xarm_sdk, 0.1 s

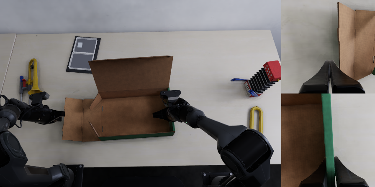R 279 -111 43, 21 1 -98, 12 -99 1, 8. L 234 369 64, 15 -31 -94, 8 -94 33, 0. Camera 9 -2 911, 39 3 -92, 5 -100 -1
right.set_servo_cartesian([278.6, -111.3, 42.6, 179.2, -12.0, 6.9])
right.set_gripper_position(72)
left.set_servo_cartesian([233.9, 369.3, 63.8, 160.9, -6.5, 7.3])
left.set_gripper_position(0)

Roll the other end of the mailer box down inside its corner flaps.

right.set_servo_cartesian([278.6, -111.2, 42.6, 179.2, -12.0, 7.0])
right.set_gripper_position(0)
left.set_servo_cartesian([236.4, 351.0, 46.7, 156.3, -6.9, 8.3])
